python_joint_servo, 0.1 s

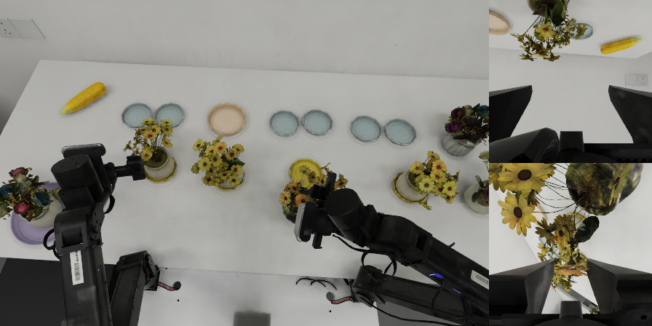R joints 63 50 58 -50 17 -38, 171 -102 221, 56 50 -66, -80 14 -58, 34. L joints 17 40 58 -50 5 3, 234 352 265, 83 16 -54, -19 98 0, 87. Camera -87 22 889, 46 2 -89, 5 -100 0
right.servo_j([1.092, 0.878, 1.014, -0.879, 0.289, -0.660])
right.gripper.move(0.034)
left.servo_j([0.296, 0.703, 1.010, -0.867, 0.087, 0.051])
left.gripper.move(0.087)

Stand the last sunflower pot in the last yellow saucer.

right.servo_j([0.829, 0.978, 1.080, -0.799, 0.180, -0.772])
right.gripper.move(0.000)
left.gripper.move(0.088)
